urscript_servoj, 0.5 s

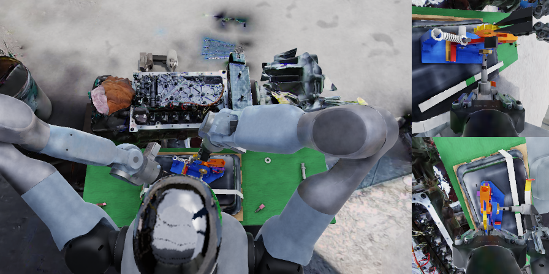R joints -96 -74 66 123 -65 28 10, 333 -8 685, 7 25 -97, -97 22 -1, 8. L joints 113 51 -50 -133 -153 14 8, 203 2 632, -17 -69 -71, -17 -69 71, 30. Camera -28 -38 1726, 38 1 -92, 6 -100 1
servoj([-1.6793, -1.2846, 1.1563, 2.1447, -1.1273, 0.4881, 0.1708]) # right
rq_move(236) # right
servoj([1.9708, 0.8957, -0.8753, -2.3275, -2.6678, 0.2380, 0.1346]) # left
rq_move(182) # left

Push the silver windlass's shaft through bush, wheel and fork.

servoj([-1.6753, -1.2860, 1.1591, 2.1571, -1.0830, 0.4911, 0.1449]) # right
rq_move(255) # right
rq_move(255) # left
